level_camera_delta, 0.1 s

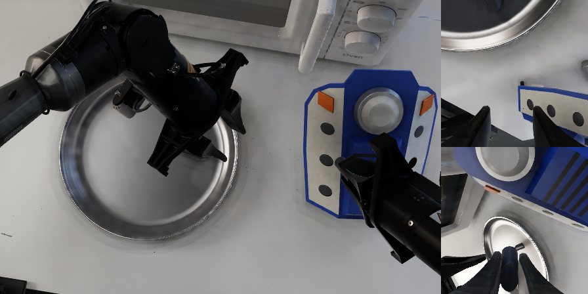R 153 712 131, -43 69 58, 28 71 -64, 13. L 5 755 182, 45 86 -25, 58 -6 81, 33. Camera 893, 0 98 22, 100 0 0

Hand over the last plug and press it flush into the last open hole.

R541513498490520497495 L478527504504489518501
